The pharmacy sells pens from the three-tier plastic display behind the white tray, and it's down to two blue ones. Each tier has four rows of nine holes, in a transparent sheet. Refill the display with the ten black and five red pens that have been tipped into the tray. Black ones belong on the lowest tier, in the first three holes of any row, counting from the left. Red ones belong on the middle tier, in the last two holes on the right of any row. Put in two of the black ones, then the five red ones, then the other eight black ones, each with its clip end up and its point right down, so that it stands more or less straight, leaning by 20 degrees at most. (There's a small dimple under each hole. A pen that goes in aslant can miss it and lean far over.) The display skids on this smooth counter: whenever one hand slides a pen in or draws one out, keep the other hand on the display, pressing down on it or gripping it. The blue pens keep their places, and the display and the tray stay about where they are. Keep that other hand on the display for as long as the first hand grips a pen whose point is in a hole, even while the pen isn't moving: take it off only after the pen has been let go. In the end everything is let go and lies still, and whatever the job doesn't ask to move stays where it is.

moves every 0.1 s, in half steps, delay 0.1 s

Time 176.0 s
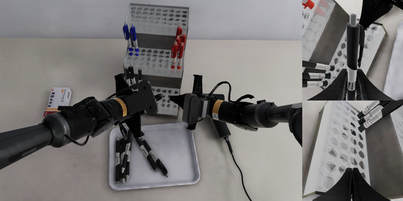C558 R515661358423542547512436576000 L494642345542568559533549420010

R500524496 L463468522509478451491
R502526494 L465470522509480451491
R502526494 L467480524505480452491
R502526494 L472488528503482452491
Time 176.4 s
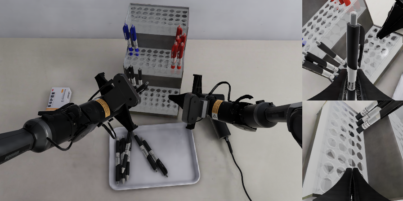C558 R515661358422540548513435575000 L486638349549553569558539429010

R502526494 L474494528503484450491
R502526494 L474504528499484450491
R502526494 L471508524497484450491
R502524494 L469508520497486450491
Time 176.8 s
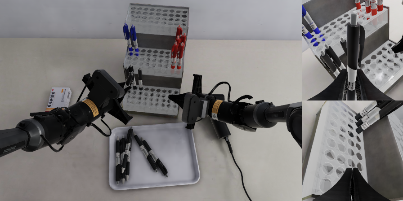C558 R515661358422539548513435575000 L482637353553541574572525435010

R504522494496500496500 L473506520499488454491
R504522494496502496500 L479506519500490456491
R504522494494502496500 L495508526498494468491
R504522492494500496500 L508510528499496478491
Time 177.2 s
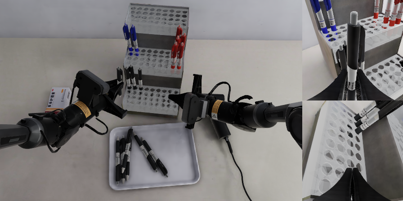C558 R515660359421538549514435574000 L477639357555529579581505442010

R502520492494500496500 L514510529499498486491
R502520492494500496500 L513504523501500490491
R504520492494500496500 L513502519501500490491
R502520492494500496500 L515500517502500492491
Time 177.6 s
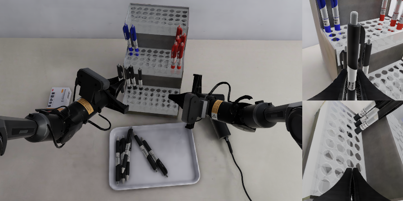C558 R515660359421538549514435574000 L478641361555528579582502443010

R502520492494500496500 L515500517502500492491
R504520492494500496500 L515502517502500494491
R504520492494500496500 L515504515
R502520492494500496500 L515504513
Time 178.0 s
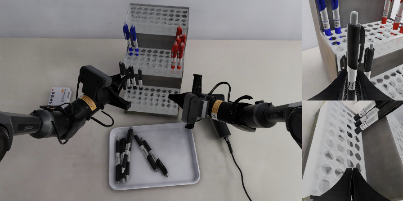C558 R515660359421538549514435574000 L480641364555527579582502443010

R504520492494500496500 L510504507
R504520492494500496500 L506506504
R504520492494500496500 L504506502
R504520492494500496500 L504506502
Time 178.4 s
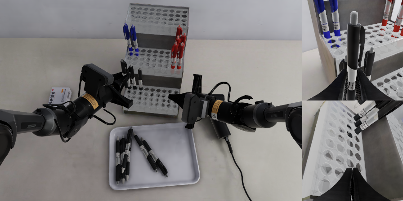C558 R515660359421538549514435574000 L480641365555526580582502443010

R504520492494500496500 L504506500
R504520492494500496500 L504506500
R504520492494500496500 L504504500
R504520492494500496500 L504500500
R504520492494500496500 L504496500
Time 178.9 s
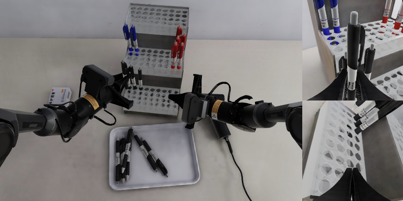C558 R515660359421538549514435574000 L480642365555527579582501443010

R502520492494500496500 L502494500
R504520492494500496500 L502496500
R504520492494500496500
R504520492494500496500
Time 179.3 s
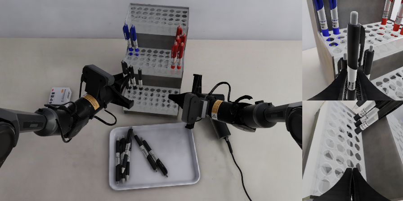C558 R515660359421538549514435574000 L481642365555526579582500443010

R502520492494500496500
R504520492494500496500 L498506502
R504520492494500496500 L498514502
R502520492494500496500 L498522502
R504520492494500496500 L498526502
R504520492494500496500 L496530502
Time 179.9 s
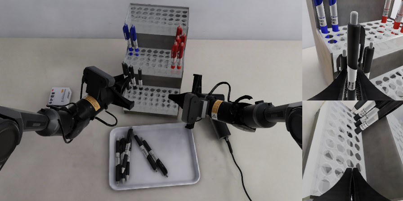C558 R515660359421538548514435574000 L481644365555526579582499443010

R504520492494500496500 L496534502
R504520492494500496500 L496534500
R504520492494500496500 L496532500
R504520492494500496500 L496528500
